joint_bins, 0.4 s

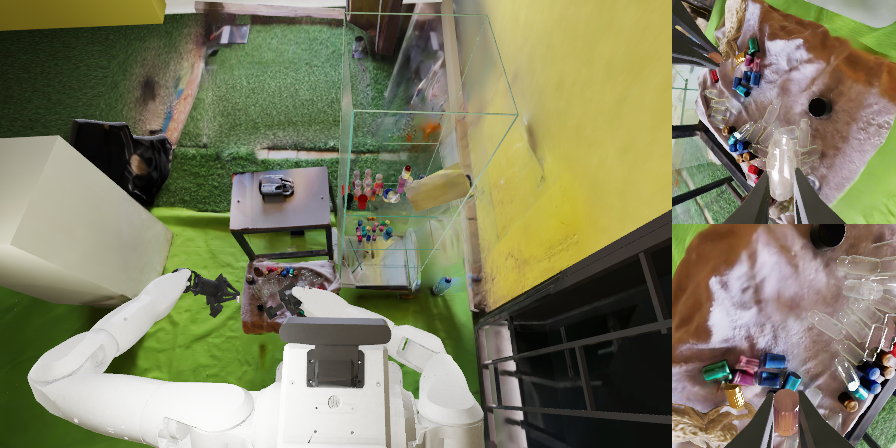R joints -22 -12 69 91 57 -30 70, 376 187 103, 14 24 -96, 80 55 25, 14. L joints 39 78 -83 -92 -37 -51 7, 380 378 157, -4 -68 -73, -46 66 -59, 15. Camera 56 -8 1524, 41 2 -91, 2 -100 -1

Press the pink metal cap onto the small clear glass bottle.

158 108 93 158 96 130 95 0 142 124 112 108 77 152 132 0
